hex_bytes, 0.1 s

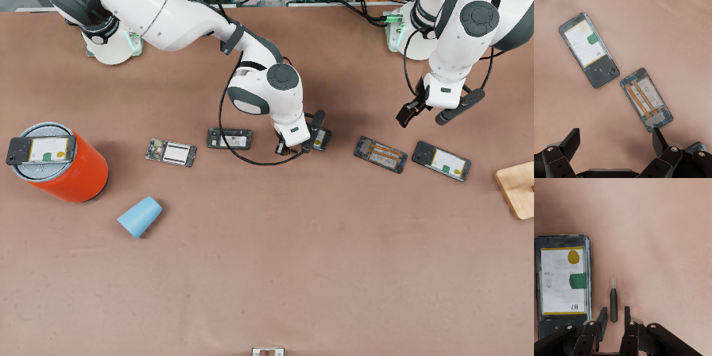R 45 1019 460, 7 100 -4, -38 -1 -92, 25. L 385 882 484, 3 100 -4, -83 0 -55, 89. Camera 1047, -2 94 33, 100 2 0

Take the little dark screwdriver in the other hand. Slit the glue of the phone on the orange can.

74E86974F7D47E87D19B2800800800800800800000
